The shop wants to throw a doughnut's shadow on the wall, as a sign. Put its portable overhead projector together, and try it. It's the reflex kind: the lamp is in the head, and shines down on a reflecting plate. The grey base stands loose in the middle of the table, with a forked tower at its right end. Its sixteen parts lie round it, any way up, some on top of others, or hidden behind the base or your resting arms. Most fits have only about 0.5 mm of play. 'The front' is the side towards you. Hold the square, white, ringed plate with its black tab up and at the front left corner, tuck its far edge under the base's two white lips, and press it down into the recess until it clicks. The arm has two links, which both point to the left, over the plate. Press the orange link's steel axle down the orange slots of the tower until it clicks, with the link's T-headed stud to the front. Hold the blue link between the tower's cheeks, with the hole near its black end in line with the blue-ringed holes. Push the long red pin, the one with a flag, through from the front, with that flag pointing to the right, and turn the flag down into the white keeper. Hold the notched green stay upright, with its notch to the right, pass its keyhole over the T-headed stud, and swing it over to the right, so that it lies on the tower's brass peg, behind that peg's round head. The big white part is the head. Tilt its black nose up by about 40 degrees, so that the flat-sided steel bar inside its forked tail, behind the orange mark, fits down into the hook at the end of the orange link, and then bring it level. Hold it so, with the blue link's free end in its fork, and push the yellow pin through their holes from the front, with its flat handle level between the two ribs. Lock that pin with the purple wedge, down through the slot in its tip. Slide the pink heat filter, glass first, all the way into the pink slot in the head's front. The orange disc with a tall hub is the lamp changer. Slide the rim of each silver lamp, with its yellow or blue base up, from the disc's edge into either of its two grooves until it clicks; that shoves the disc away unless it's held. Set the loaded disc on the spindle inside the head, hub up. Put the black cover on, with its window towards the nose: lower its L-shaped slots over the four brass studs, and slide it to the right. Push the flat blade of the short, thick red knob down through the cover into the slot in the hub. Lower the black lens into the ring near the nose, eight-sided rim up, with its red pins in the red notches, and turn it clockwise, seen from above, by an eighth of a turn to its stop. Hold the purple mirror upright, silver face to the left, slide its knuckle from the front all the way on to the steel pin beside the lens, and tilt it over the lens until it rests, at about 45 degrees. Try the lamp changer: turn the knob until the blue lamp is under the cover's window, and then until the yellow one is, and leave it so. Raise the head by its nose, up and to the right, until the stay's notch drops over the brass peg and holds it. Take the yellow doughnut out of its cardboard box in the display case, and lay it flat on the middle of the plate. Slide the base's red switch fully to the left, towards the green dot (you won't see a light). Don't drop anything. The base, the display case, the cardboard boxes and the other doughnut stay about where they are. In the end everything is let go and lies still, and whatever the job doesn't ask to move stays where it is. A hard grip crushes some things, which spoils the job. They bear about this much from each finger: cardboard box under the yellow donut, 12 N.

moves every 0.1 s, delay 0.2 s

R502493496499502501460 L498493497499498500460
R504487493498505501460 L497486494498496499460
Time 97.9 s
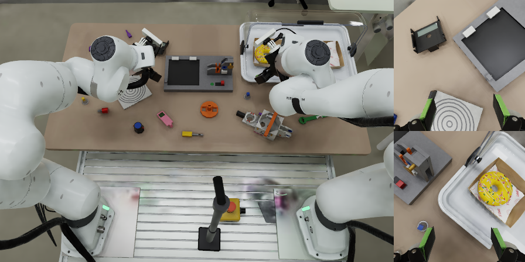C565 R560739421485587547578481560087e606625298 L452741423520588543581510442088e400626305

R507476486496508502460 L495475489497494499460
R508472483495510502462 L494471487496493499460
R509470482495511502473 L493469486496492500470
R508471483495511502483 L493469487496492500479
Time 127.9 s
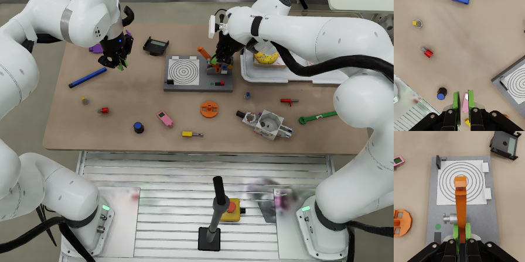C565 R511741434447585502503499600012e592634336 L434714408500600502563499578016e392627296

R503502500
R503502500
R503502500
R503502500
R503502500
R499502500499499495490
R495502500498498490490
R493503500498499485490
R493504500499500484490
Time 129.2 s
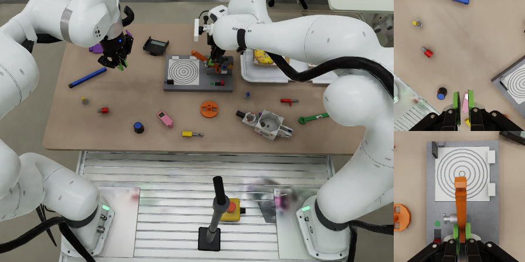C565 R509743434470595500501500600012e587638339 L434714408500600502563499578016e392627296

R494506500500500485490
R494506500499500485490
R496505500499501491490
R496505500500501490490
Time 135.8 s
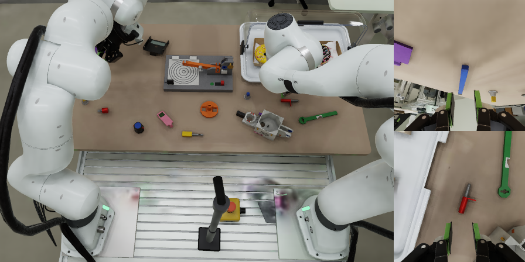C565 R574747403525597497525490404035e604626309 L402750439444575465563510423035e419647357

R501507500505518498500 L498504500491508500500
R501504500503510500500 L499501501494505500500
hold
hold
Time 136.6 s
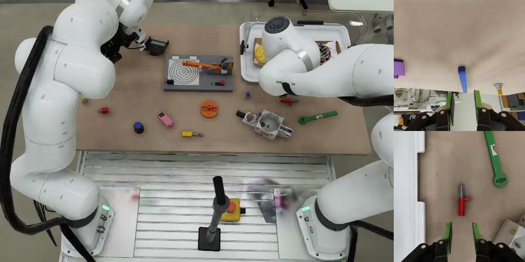C565 R575749402527596497500497400035e603626311 L401751439440570462553500415035e420650359

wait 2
R503511500 L493508496
R506519501 L488514492
R507523502 L486517492
R504512503 L493509495
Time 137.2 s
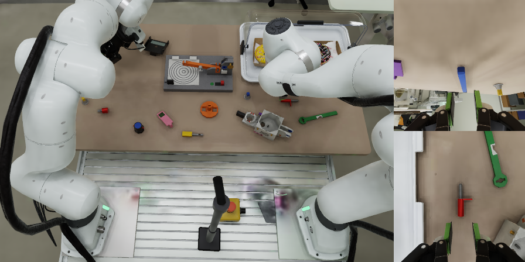C565 R576753402526596496500496400035e602626311 L398754437440570461553499415035e420650360

R502507501 L496505497
R502508500 L495506496
R503511500 L493508495
R503509502501501499500 L494506496
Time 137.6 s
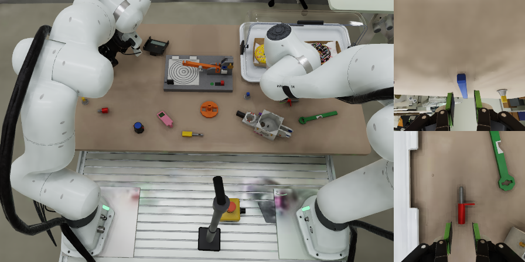C565 R577757402526597497500496400035e601626314 L396757436440570461553499415035e419649359

R503507502 L495504497
R503507501 L496505497
R503508501 L495506497
R503507501 L496505497
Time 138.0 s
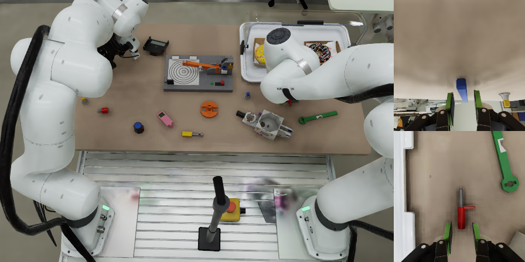C565 R578760402526596497499497400035e601627316 L394760434440570461553499415035e419649359

R501504501 L497502498
hold
hold
hold
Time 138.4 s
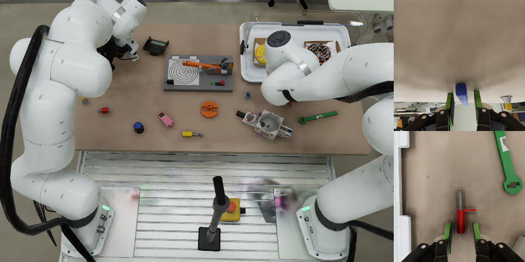C565 R578763402526596497499497400035e600627317 L392761434440570462553499415035e418649359

R501500501500500500464 L500500500501500500465
R500500501500500500464 L500500500501500500465
R500500501500500500468 L500499500500500500468
R499500500500500500478 L500500500500500500477
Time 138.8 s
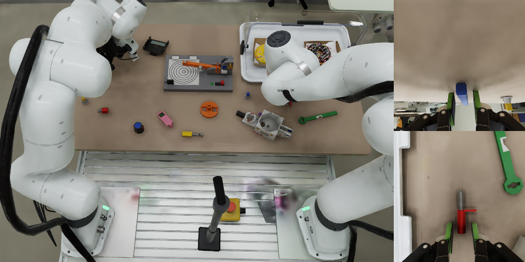C565 R579763402526596497499497400021e600627317 L392761434440571462553500415022e418649359

R500500500500500500487 L500500500500500500486
R500500500500500500488 L500500500500500500488
R500500500500500500488 L500500500500500500488
R500492500 L500492500500500500488
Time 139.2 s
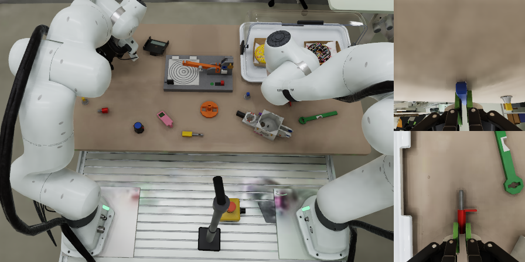C565 R578763402526596497499497400012e601627316 L392761434440571462553500415012e418648358

R500484500 L500484500
R492475499499494501490 L505472500504496500490
R483474497498489502490 L509467500508492500490
R474479496499486503490 L515467499511488500490
R472484496499484503490 L517470499512486500490
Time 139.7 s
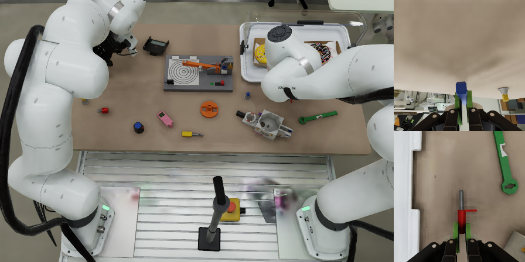C565 R577756403526597498505497400012e602626313 L393753434441572463556504418012e417646356

R471488496499483503490 L520473499513485499490
R471488497499483503490 L520472499512485499490
R472489498499484503490 L521472499511485499490
R472489497499484503490 L522474499511484499490
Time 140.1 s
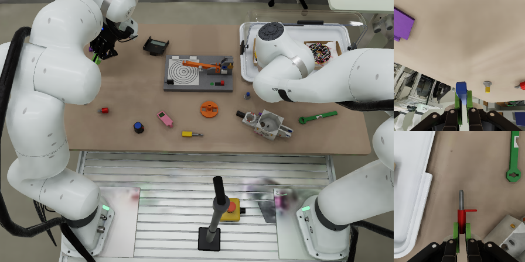C565 R563749402522598504532496405012e602626309 L402739434451580466574518435012e415640348

R473490497499484502490 L525477500511484499490
R472490497500484502490 L527478499511484498490
R474490497500485502490 L530482500510484498490
R474490498500486502490 L532486499509483498490
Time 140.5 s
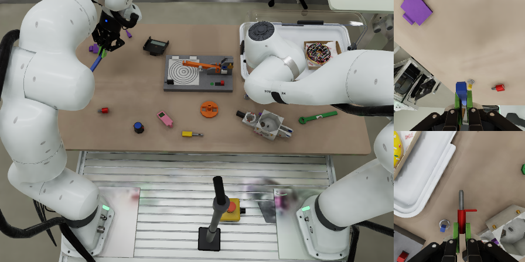C565 R552745401518598508554497416012e601626308 L412729434460586470587526458012e414636343

R475491498500486501490 L533491500508483498490
R475491498500486501490 L535492500509483498490
R476492497500486501490 L535495500508483498490
R477491498500486501490 L536498500508483497490
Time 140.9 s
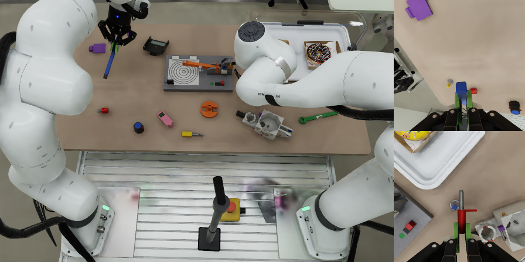C565 R543741401515598512569498428012e601626308 L423725434468591473594527481012e414635341

R478492498501487501490 L535501501507482497490
R478493498501488501490 L535501501507482497490
R481494499501488501490 L536499500507482497490
R483494499501488500490 L536499500507482496490
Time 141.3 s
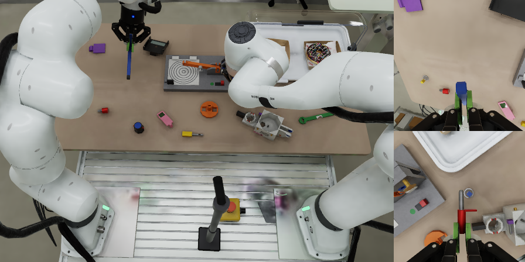C565 R533738400511598515582500443012e600626308 L438724434478595476596524510012e415635339

R487496500501489500490 L535500499506482496490
R490497500501489500490 L534501499505482496490
R494498501501489500490 L536501500504482496490
R496498500501490500490 L536500500504481496490
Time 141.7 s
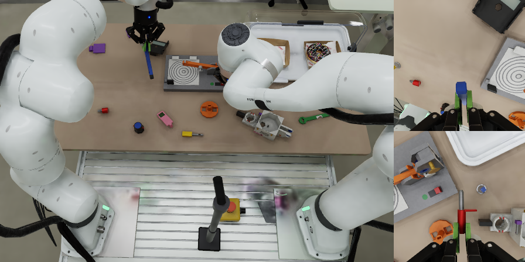C565 R526736400508598518592500460012e599626308 L454724434490598481590517540012e416634338

R496498499501490500490 L535500501504481495490
R497498499502491500490 L535500501503482495490
R497498500502491500490 L536500500502482495490
R497498499502491500490 L536500501502481495490
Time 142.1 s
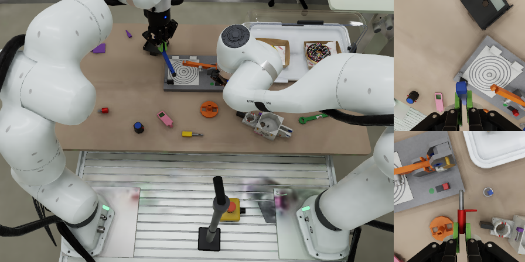C565 R524735400505598521596501473012e599626308 L469724434501599486576508564012e418634337

R497498499501492500490 L536501502502481495490
R498498499501494500490 L532501501502483495490
R499499500501496500490 L521501500501490497490
R499499500501496500490 L516502499500490496490
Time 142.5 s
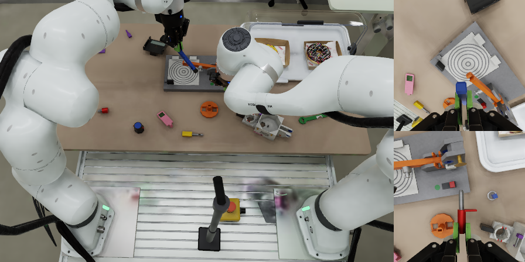C565 R523735400503597523599500484012e600626307 L483724434511599490556502583012e420635337

R499498500501496500490 L515503500500488496490
R499498500501496500490 L516504500500489496490
L510502499500494498490
R499499499500497500490 L506502500500490496490
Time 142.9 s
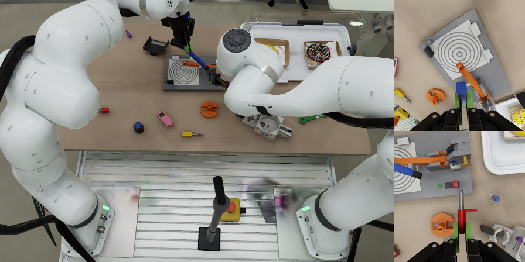C565 R522735400502597524599500490012e600626307 L490726434517598492543499590012e420635337

R498499500501496500490 L504505501499484494490
R498498500501496500490 L503507499499483493490
R499499500501497500490 L502506499499484494490
L501504499499489496490
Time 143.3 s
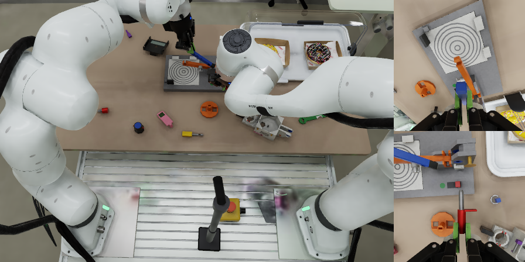C565 R522735400502597525600500494012e600626307 L492727434524597495528499596012e420634336

R500499499500498500490 L501505499499489495490
L501505500498486494490
L500505499499489495490
L500502498499496498490
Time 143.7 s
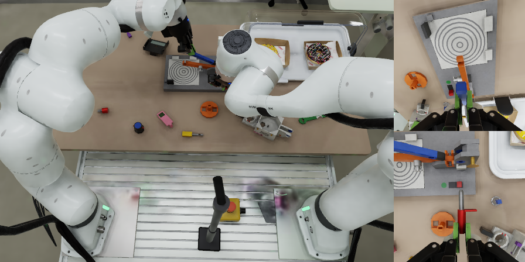C565 R521735400501597525600500497012e600626307 L492729434531595498509499600012e418633334

L502499500
L502499500
hold
hold
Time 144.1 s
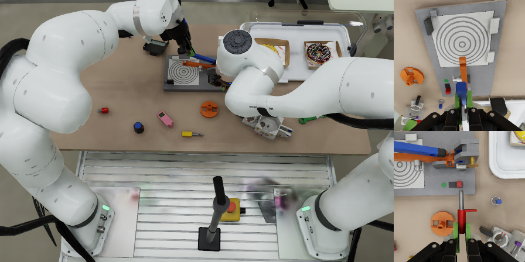C565 R522734400501597525600500497012e600626307 L492730434534594499503500600012e417633333

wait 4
L502501500
L505503501
L507504501
L507504501
L506503500
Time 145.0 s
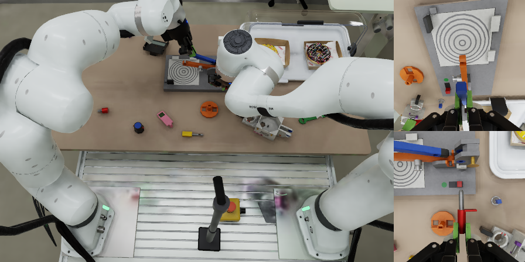C565 R521734400501597525600500497012e600626307 L494731434534594498503501600012e418633334

L506502500
L507503501
L507503501
L508503500
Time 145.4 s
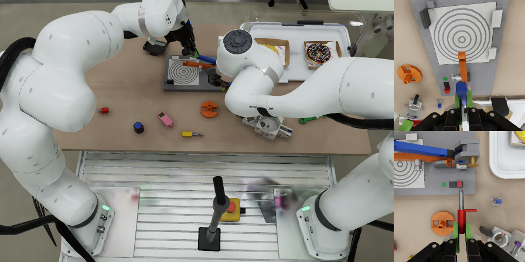C565 R521734400501597525600500497012e600626307 L496732434534594499502501600012e419634335

L507503500
L507503500
L507503500
L507503500
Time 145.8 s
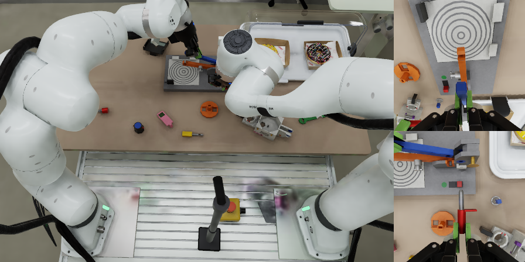C565 R521734400501597525600500497012e600626307 L499734434534594499502501600012e421635336

L507503500
L507503500
L507503500
L507503500
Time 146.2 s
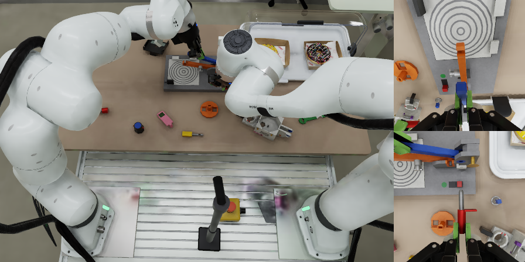C565 R521734400501597525600500497012e600626307 L501735434534594499502501600012e422635337

L507503500
L504502500
L501500500
hold
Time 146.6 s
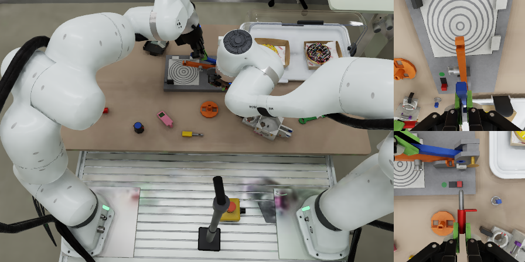C565 R521734400501597525600500497012e600626307 L504736434534594499502501600012e423636337

hold
R500507503
R500514506
R499521512
R498521514502500500490
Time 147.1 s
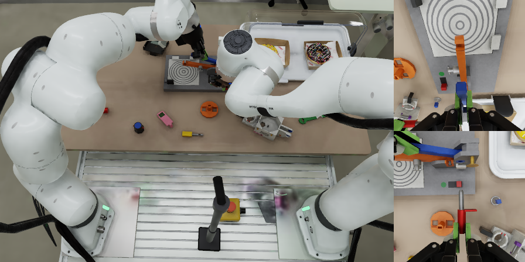C565 R522736400501597525600500497012e600626307 L504736434534594499502501600012e423636338

R499516513
R499508507
R499504508
R499503511
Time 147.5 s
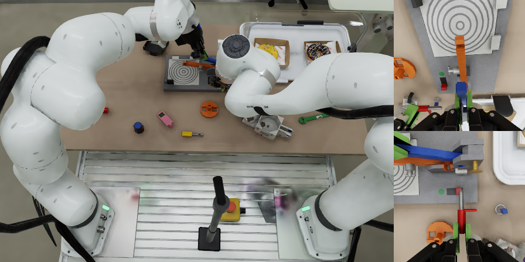C565 R522743405501597526600500497012e596627313 L504736434534594499502501600012e423636337

R499505512
R499504510
R499503508
R499503508
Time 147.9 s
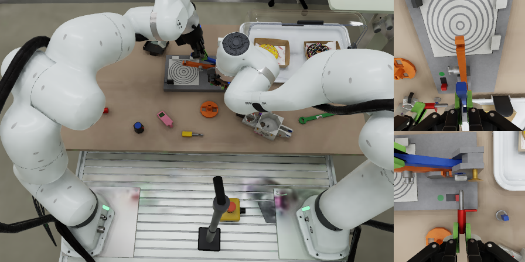C565 R522745408501597526600500497012e595627315 L504736434534594499502501600012e423636337

R499504509
R499503507
R499501504
R499501502
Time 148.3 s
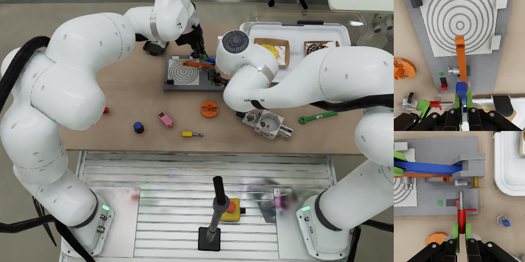C565 R522746411501597526600500497012e594628317 L504736434534594499502500600012e423636337

R499500502
hold
hold
hold
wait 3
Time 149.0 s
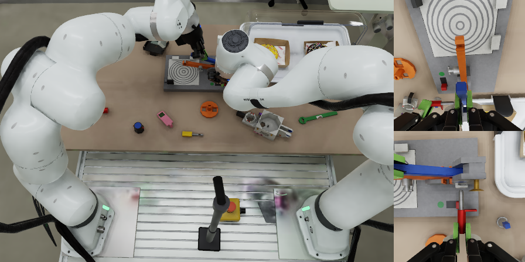C565 R522746411501596526600500497012e593628318 L504736434534594499502500600012e423636337

hold
R500501502
R500501505499500500490
R500500507
R500500507
R500500506
R500500506
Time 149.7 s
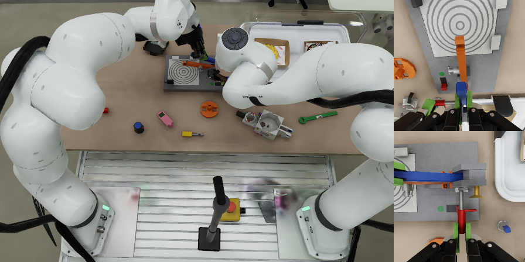C565 R522746414501597526600500497012e593629319 L504736434534594499502500600012e423636337

R500500507
R500500506
R500500506
R500500507
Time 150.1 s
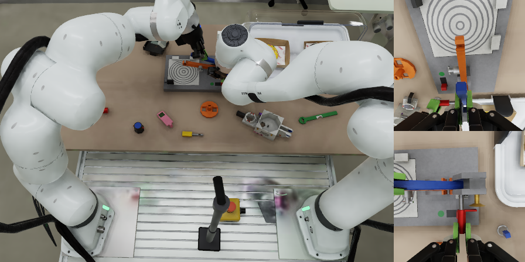C565 R522746417501597526600500497012e592629321 L504736434534594499502500600012e423636337

R500500509
R501500508
R501500507
R500500507
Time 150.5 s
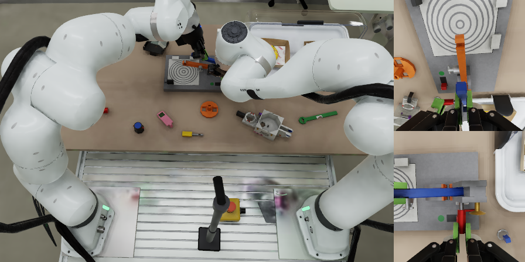C565 R522746419501597526600499497012e591630323 L504736434534594499502500600012e423636337

R500500508
R501500508
R501500505
R501500502
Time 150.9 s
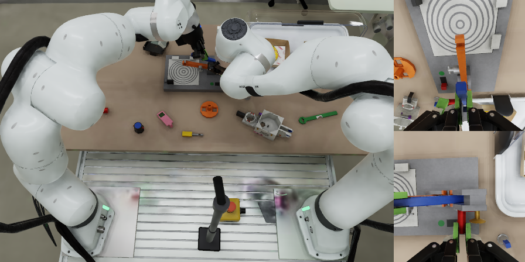C565 R522746422501597526600499497012e590630324 L504736434534594499502500600012e423636337

hold
hold
hold
hold
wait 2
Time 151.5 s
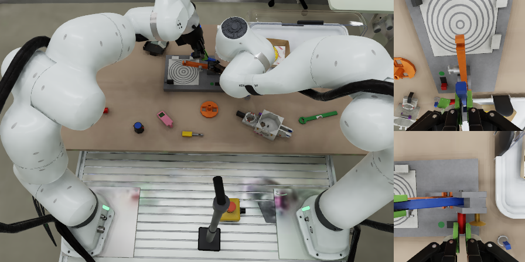C565 R522746422501597526600500497012e590630324 L504736434534594499502500600012e423636337

R500500501500500507490 L498503501500500496490
R500500500500500514490 L497505501500500492490
R501500500501499518490 L497506500500500490490
R502500498500500517490 L498506498500500491490
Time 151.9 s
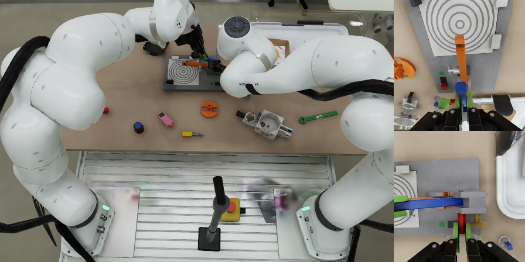C565 R522746422495597525600506497012e591630324 L504737434537593499502501600012e423636337

R502500498499500516490 L499503498500500495490
R502500497499499517490 L500501498
R502500497500500517490 L501499498
R502500498500500517490
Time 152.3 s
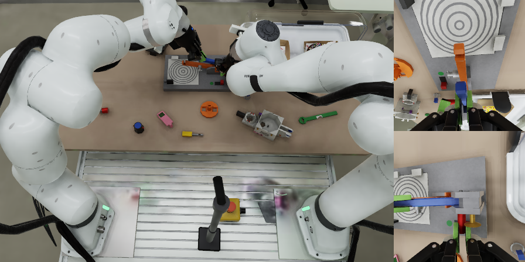C565 R521746423472592526595530497012e594629321 L503739434546589498502501600012e421635338

R501500498500500517490
R501500498500500517490
R501501498500499517490
R502501498501499517490
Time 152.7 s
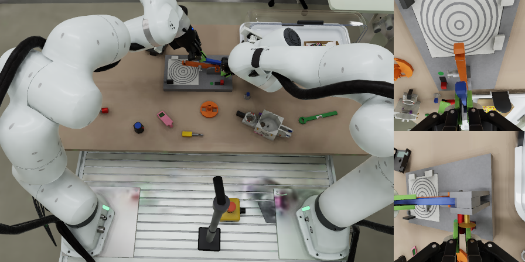C565 R521746423451583527586551497012e594629321 L503738434546589498502501600012e421635337

R501501499500500517490
R501501499500501517490
R501501499500500510490
R502501499
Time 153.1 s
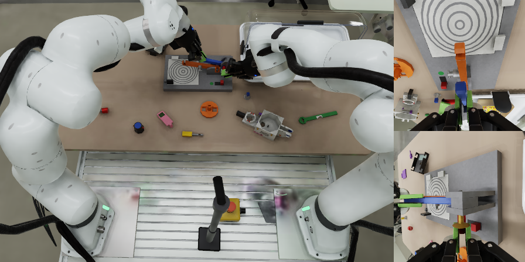C565 R521746422430567527569573497012e595629322 L503738434546589498502501600012e421635337

R501501499
R501501498
R501501498
R501501498
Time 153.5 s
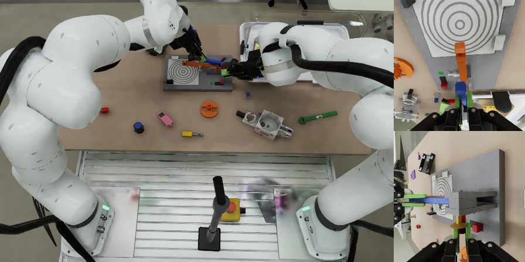C565 R521746423428564527566575498012e596629323 L503738434546589498502501600012e421635337

R501501498
R501501498
R501501499500500499514 L500500500500500500514
R501501499500500499509 L500500500500500500509
R501500499500500500509 L500500500500500500509
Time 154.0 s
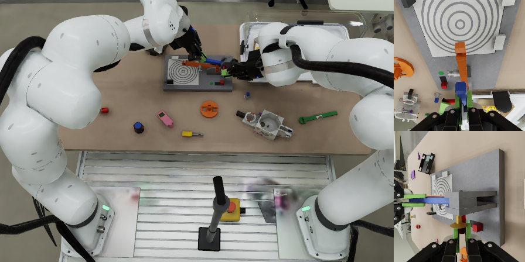C565 R521746422429564527567575498012e596629322 L503738434546589498502501600012e421635337

R498498499 L500500503
R499498501 L500501503
L501501502
hold
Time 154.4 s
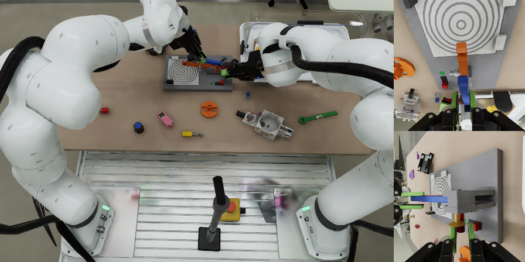C565 R522746422429565527567574498021e596629322 L502738433546589498502501600020e421635337

hold
hold
hold
R500500500500500492500
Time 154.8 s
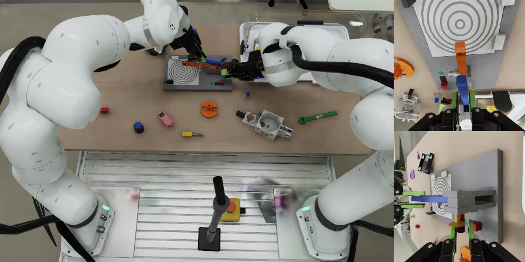C565 R522746422429564527567575498021e595629322 L503738434546589498502501600020e421635337

R501500500500500485500
R498499499500501480500
R499500499500501481500
R502501500499500482500
R502500500499500482500
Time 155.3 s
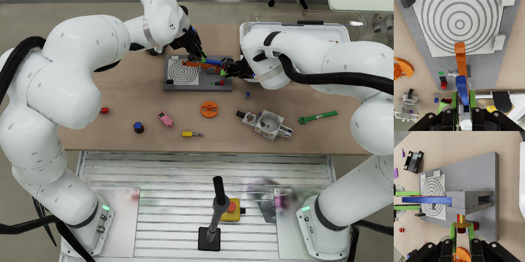C565 R522746422443577528580560498021e594629321 L503738434546589498502501600020e421635337

R502500500500501481500
R501499499500501483500
R501499499500501487500
R501499501500501486500
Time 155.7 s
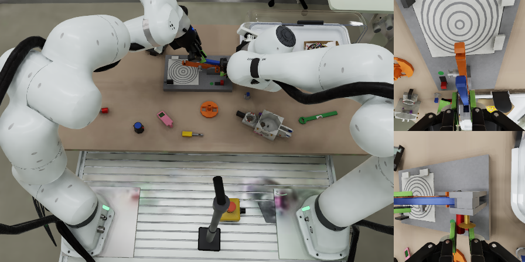C565 R522746422463589526592539498021e594629320 L503738434546589498502501600020e421635337

R501499502501500484500
R500499501501501481500
R500499501501501482500
R499498502500501490500
